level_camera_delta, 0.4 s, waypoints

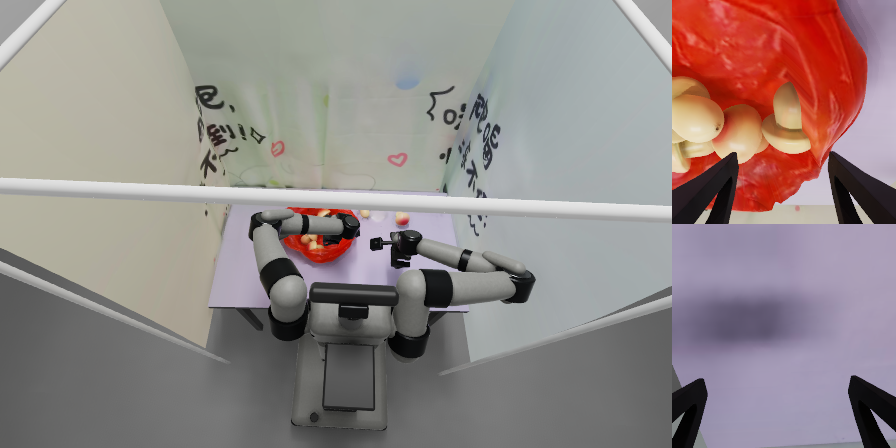R 236 1078 492, 1 100 1, 6 -1 100, 89. L -36 1117 590, -35 94 0, 3 1 -100, 57. Camera 1230, 0 86 51, 100 0 0

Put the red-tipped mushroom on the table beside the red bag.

L487550499499501498502
